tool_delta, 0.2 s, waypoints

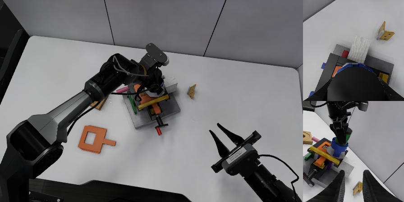R 176 604 163, -53 20 83, 73 -40 56, 19. L 11 689 366, 38 86 33, 67 -1 -74, 44. Camera 870, 0 92 38, 100 0 0

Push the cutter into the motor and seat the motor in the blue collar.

R500500500500500500499 L495491497501500500456
